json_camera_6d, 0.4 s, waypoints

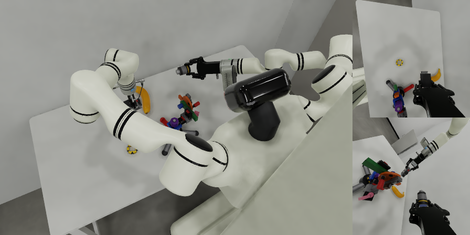R 53 -197 1023, -90 -4 44, -20 -85 -49, 35. L -177 -63 1020, -5 31 95, -36 -89 27, 35. Camera 1035, 0 -56 -83
{"right": {"position": [0.053, -0.197, 1.023], "rotation": [-0.394, 0.525, -0.754, -0.204, -0.850, -0.485], "gripper": 0.035}, "left": {"position": [-0.177, -0.063, 1.020], "rotation": [-0.931, 0.328, -0.162, -0.362, -0.891, 0.274], "gripper": 0.035}}

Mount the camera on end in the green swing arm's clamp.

{"right": {"position": [0.041, -0.194, 1.013], "rotation": [-0.354, 0.593, -0.723, -0.206, -0.804, -0.558], "gripper": 0.000}, "left": {"position": [-0.173, -0.069, 1.014], "rotation": [-0.896, 0.406, -0.180, -0.441, -0.861, 0.252], "gripper": 0.000}}
